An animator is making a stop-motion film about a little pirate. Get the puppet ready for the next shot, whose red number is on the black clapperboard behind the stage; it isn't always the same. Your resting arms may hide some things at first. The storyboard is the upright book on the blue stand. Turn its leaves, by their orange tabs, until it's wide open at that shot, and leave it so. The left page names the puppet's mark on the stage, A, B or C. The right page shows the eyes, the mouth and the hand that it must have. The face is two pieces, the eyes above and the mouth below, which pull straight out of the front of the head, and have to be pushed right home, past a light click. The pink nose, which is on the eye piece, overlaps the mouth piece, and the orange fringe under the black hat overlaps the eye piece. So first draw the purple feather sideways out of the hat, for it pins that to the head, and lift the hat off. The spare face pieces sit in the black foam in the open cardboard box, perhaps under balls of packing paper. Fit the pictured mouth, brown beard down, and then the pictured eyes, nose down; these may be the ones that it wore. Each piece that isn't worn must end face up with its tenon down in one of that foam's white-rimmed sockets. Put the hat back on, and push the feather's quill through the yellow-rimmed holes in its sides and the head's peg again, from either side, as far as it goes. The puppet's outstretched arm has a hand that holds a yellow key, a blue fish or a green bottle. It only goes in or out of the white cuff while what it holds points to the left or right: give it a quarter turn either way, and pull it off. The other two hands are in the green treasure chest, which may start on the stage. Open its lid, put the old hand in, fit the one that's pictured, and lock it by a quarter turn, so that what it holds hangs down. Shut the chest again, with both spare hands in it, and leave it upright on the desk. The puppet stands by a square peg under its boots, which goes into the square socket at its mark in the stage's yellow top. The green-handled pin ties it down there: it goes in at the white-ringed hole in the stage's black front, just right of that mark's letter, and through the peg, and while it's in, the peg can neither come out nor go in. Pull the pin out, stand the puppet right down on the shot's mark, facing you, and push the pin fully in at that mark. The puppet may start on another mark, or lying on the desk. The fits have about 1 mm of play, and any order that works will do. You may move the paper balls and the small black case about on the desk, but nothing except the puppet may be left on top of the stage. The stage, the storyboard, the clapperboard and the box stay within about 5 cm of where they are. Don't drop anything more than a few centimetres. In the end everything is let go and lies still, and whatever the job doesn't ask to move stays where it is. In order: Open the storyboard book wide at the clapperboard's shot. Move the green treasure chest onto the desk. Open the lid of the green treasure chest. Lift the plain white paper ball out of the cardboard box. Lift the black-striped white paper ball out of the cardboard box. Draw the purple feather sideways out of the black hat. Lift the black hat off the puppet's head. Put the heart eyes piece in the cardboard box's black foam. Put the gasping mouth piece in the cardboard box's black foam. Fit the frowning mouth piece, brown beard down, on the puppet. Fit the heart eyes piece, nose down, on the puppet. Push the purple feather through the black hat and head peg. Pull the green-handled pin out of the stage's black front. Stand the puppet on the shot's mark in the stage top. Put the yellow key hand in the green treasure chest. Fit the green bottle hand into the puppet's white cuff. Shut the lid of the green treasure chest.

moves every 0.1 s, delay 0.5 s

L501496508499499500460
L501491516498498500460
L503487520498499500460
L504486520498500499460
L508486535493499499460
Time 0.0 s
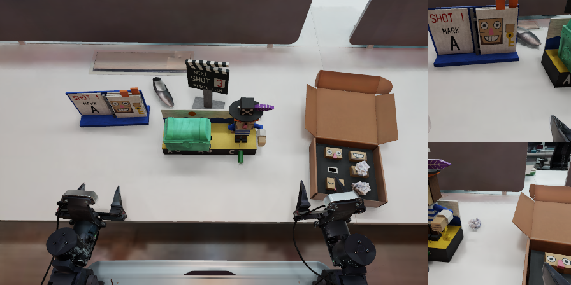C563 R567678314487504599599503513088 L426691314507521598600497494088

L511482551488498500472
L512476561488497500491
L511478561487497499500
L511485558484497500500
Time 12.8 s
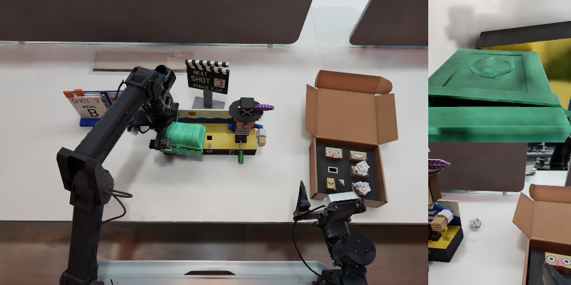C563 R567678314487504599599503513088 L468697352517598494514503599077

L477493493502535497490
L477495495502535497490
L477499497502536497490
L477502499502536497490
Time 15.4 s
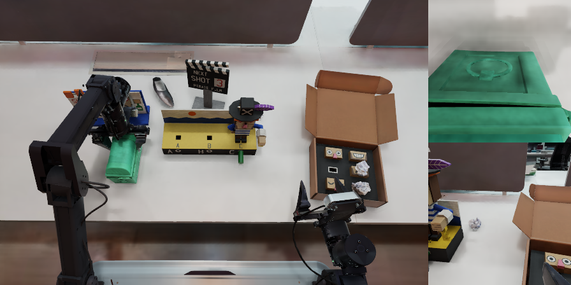C563 R567678314487504599599503513088 L433709347501598480600500502077

L500501503
L500502505
L500503505501500500514
L500505503500500500512
L499505502500500501510
L496505501
L495505501
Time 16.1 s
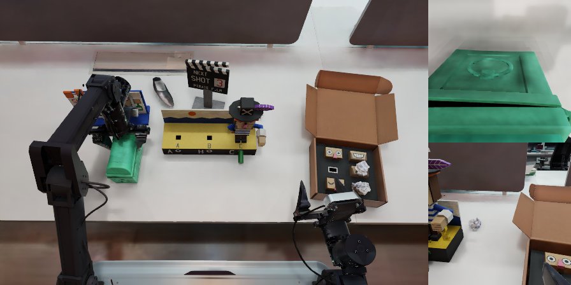C563 R567678314487504599599503513088 L433708347501598480600499502077

L495505501
L496505501
L497496501510500501500
L497485501521501501500
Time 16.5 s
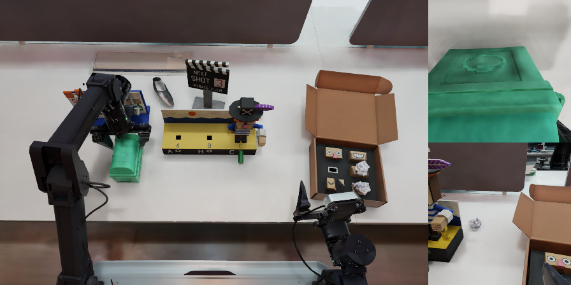C563 R567678314487504599599503513088 L435708348503598481600497502087

L499479502531501500500
L500481504536500500500
L500488503536499500500
L500489504536499500500
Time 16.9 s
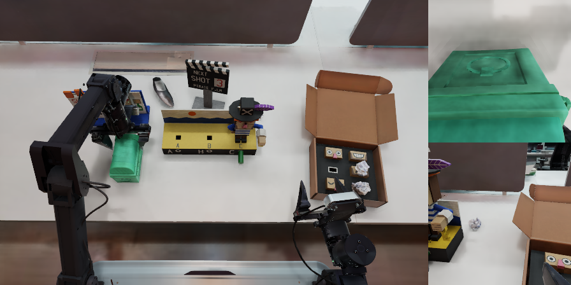C563 R567678314487504599599503513088 L434709347501598482600499501087

L501489502535499499500
L502489500533499499500
L501491503522499499500
L501491509511499499500
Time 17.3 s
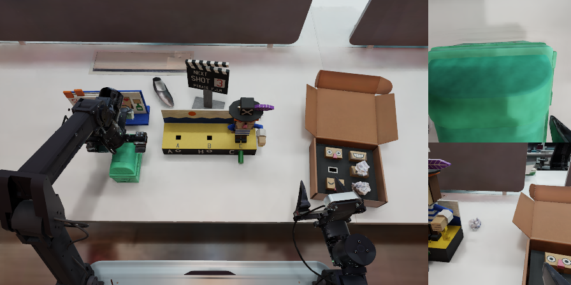C563 R567678314487504599599503513088 L433704345502599511600498500087

L500493509505499499500
L500495505
L500496505
L500496505
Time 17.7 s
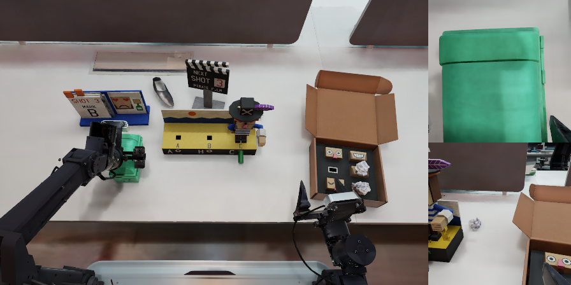C563 R567678314487504599599503513088 L434703341501586551600499499087

L500496504
L500497502
L500498502
hold
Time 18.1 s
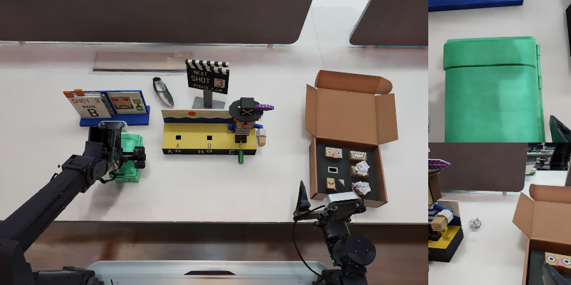C563 R567678314487504599599503513088 L434702342502583555600498499087

hold
hold
hold
L501502500502499500500
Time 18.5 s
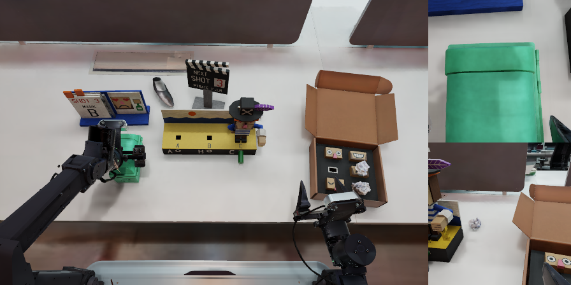C563 R567678314487504599599503513088 L434701343502583556600498500087

L503504500504498500500
L503503500503499500495
L501501500501500500495
L500500500501500500492
L500501499500500500492
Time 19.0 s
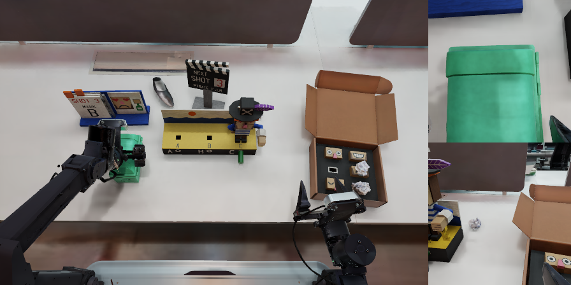C563 R567678314487504599599503513088 L434701343502582557600498500087

L500501499500500500492
L500502498500500500492
L500502498500500500492
L500501499500500500492
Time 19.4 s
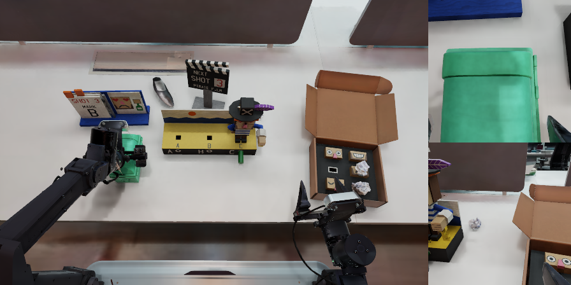C563 R567678314487504599599503513088 L435701344501580560600498501082

L500500500500500500492
L500500500500500500492
L500500500500500500495
L500500500500500500495
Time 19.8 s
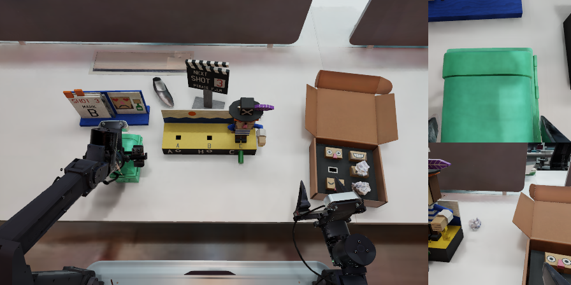C563 R567678314487504599599503513088 L434702343501580560600498501071

L500497498499499514506
L500493496498498528500
L501491497498498537500
L502490497498499538500
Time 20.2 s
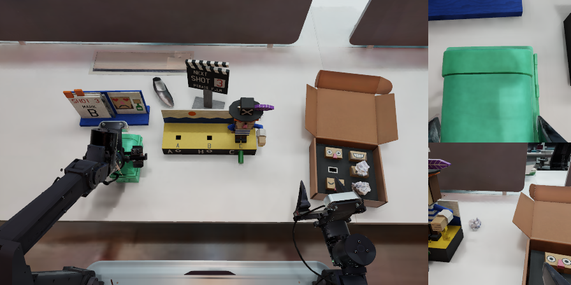C563 R567678314487505599599503513088 L434702343501580560600498501068

L504490498499499538500
L505491498499499538500
L506491498499499539500
L507491498499499538500
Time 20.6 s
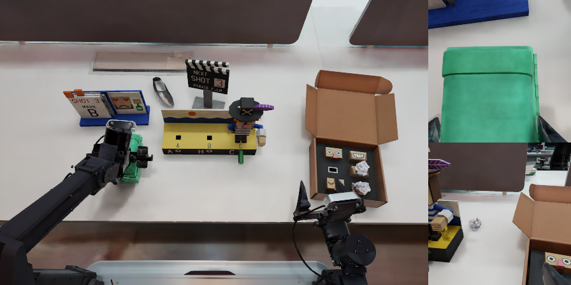C563 R567678314487505599599503513088 L435700343483578560598520502068

L508493499500499538500
L509493499500499538500
L506494499500499530500
L503495498499500523500
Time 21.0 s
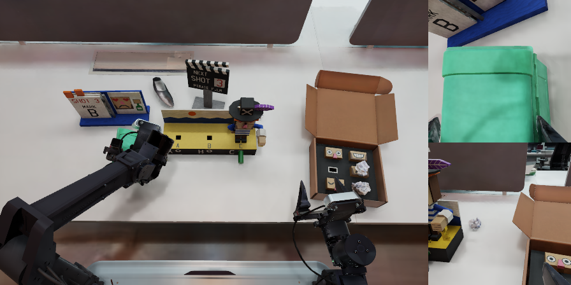C563 R567678314487505599599503513088 L439696343449562560578562501068

L503498498499500517500
L503499498500499516500
L501499498500499511520
L498498498500500505520
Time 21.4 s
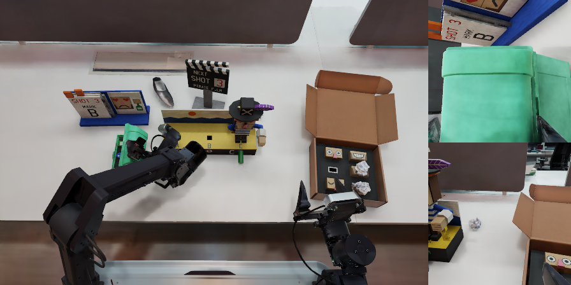C563 R567678314487505599599503513088 L443695344429537559547588501068

L498497499499500502513
L499497499
L498497499
L498498499
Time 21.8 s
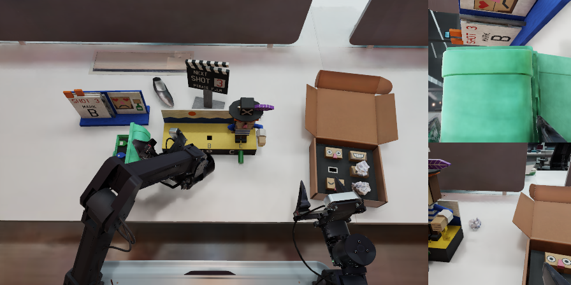C563 R567678314487505599599503513088 L445695344422520559526597502068

L499498500
L508500499499500498500
L517502499499499495500
L524506499500500487500
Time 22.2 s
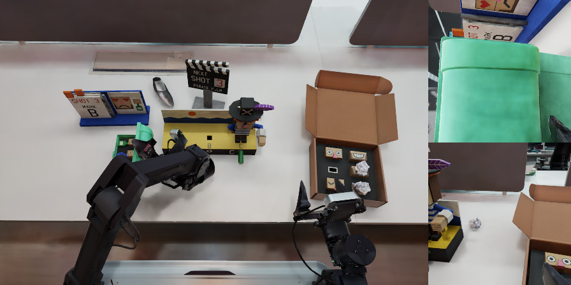C563 R567678314487505599599503513088 L445695344421518559523597503087

L525509497499500482500
L524508500500500473500
L523505501500501468500
L519492501500502467500
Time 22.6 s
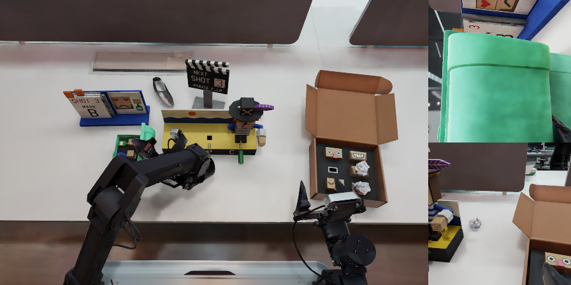C563 R567678314487505599599503513088 L446694344421519558524597502087

L515481501499503469500
L509486501499502481500
L505497501499501492500
L503506500498501498500
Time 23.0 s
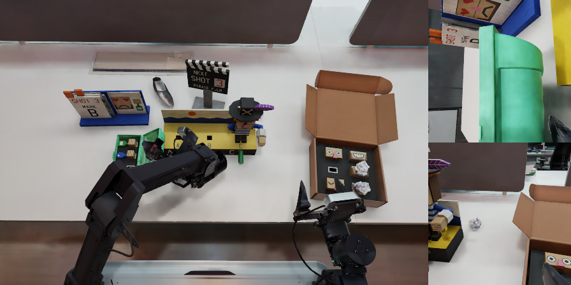C563 R567678314487505599599503513088 L455697344428538558548588503087

L503505500
L503504500
L503503500
L502503500
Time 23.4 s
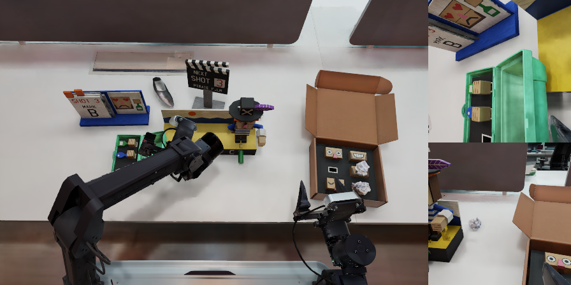C563 R567678314487505599599503513088 L459690344444557560573568503087

L501502500
hold
hold
hold
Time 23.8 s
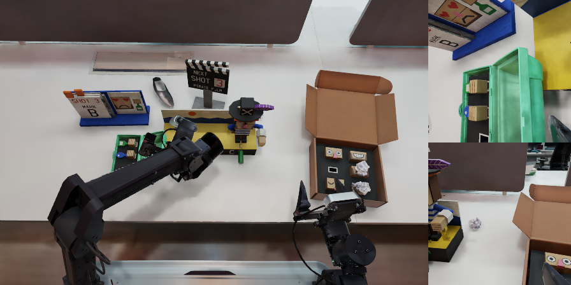C563 R567678314487505599599503513088 L460691344445558560573568502087

R512502505488503502482 L512489500506503493495
R525505510476506503482 L523478501512505485495
R531503513471507505490 L533465502517507478492
R530505513470507505500 L536459503520507475492
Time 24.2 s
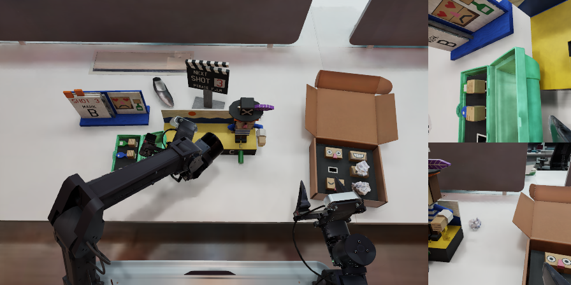C563 R567678314487505599599503513088 L460692344445559559574567502087

R530507512469507505500 L537460502520508475492
R532507511468507505500 L538460502520508475492
R532507510467507505500 L538459502520508475492
R531507508467507505500 L538458502521508474492
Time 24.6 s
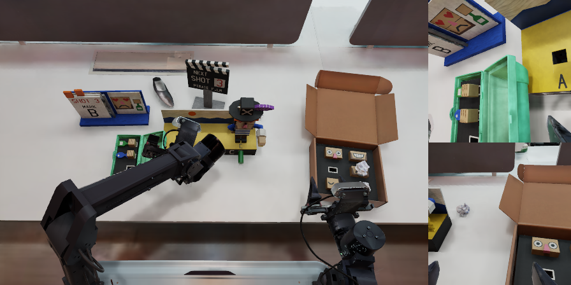C563 R574679317493524597600507505071 L465688344454559567581559504082

R531508507467508504500 L535460502520507475492
R532508506467508504500 L533461503518507476492
R532507505467508504500 L520473502511504485492
R532506503466508504500 L509484501506502493494
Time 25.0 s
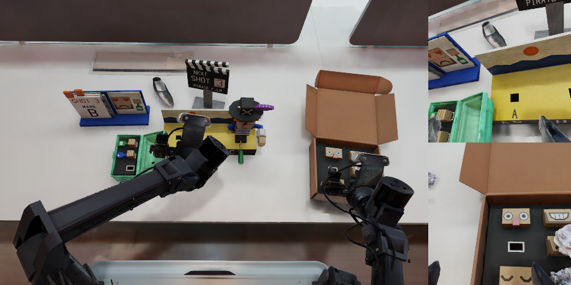C563 R586680323500561579599513490071 L479674344479550584595531506071

R529511501467508505500 L502493501502501497500
R527517499468508505500 L500494501
R515526495480506503500 L500494500
R504532493491503502500 L500494500
